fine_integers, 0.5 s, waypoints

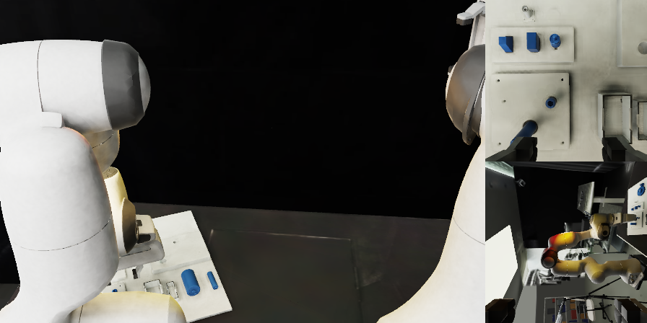R 401 -310 615, -40 91 -10, 4 -10 -99, 78. L 342 329 95, 0 -1 -100, 36 -93 1, 50. Camera -387 31 880, 84 3 -54, 4 -100 0
40127,-31032,61523,-16497,-3461,3154,7800,34236,32923,9463,30764,5759,-1,4997

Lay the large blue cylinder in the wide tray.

40141,-31031,61528,-16502,-3463,3148,7800,39512,19141,7876,30840,6064,31,4999
